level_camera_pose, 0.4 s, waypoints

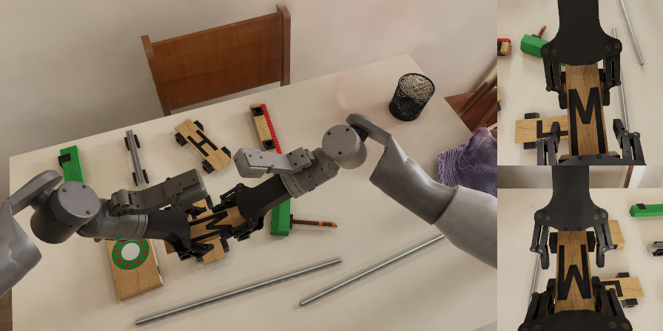R -46 656 286, -82 50 -29, -33 0 94, 46. L -86 660 272, 63 74 22, 33 0 -94, 69. Camera 811, 0 85 53, 100 0 0
R488664322418550471467500594046 L479665318563574522533500406069

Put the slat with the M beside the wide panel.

R488664322418550471467500594000 L479666318564574523534500406029
